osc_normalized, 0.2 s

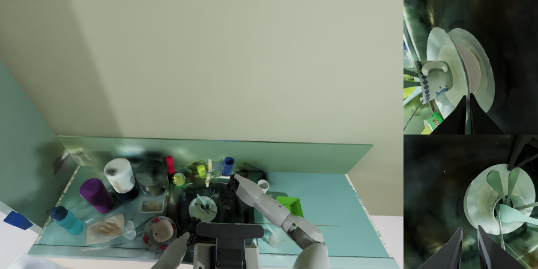R 540 -57 89, -20 30 -93, 17 95 27, 19. L 465 85 -9, 70 -30 -64, -56 31 -76, 5. Camera -46 69 1305, 70 1 -71, 2 -100 1

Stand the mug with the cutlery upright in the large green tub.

[0.027, 0.103, -0.061, 0.005, 0.007, 0.050, 0.58, 0.000, 0.000, 0.000, 0.000, 0.000, 0.000, 1.00]
